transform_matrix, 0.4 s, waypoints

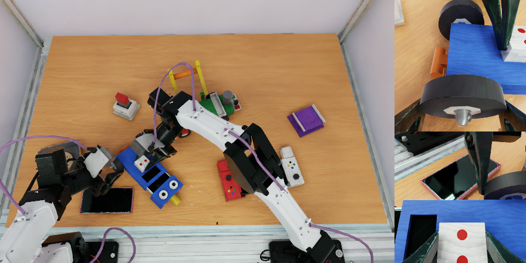R 248 148 66, -60 63 -50, 70 71 6, 36. L 240 238 61, 53 -54 -66, -71 -71 1, 63. Camera 0 -3 863, 40 -1 -92, -1 -100 1
right matrix: -0.389 0.701 -0.598 0.248 0.315 0.711 0.629 0.148 0.866 0.056 -0.497 0.066; gripper: 0.036
left matrix: 0.472 -0.706 0.528 0.240 -0.459 -0.709 -0.536 0.238 0.753 0.011 -0.658 0.061; gripper: 0.063

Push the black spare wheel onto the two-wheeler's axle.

right matrix: -0.378 0.667 -0.642 0.230 0.222 0.738 0.637 0.160 0.899 0.098 -0.427 0.085; gripper: 0.021
left matrix: 0.396 -0.732 0.554 0.253 -0.460 -0.680 -0.570 0.229 0.795 -0.029 -0.606 0.076; gripper: 0.049
